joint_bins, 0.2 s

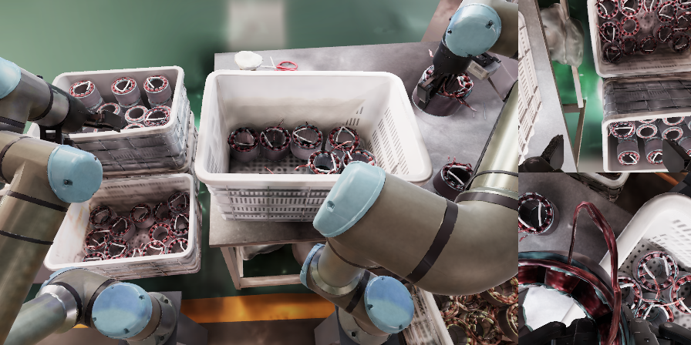R joints 56 -94 83 -79 -90 -66, 451 -454 412, 0 0 -100, -53 85 0, 23. L joints 72 -126 111 -103 -83 -14, 374 362 430, 47 -1 -88, 3 100 0, 88. Camera -124 -23 982, 54 1 -84, -2 -100 -2

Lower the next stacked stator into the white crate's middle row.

140 129 118 138 128 137 1 128 128 128 128 128 128 255
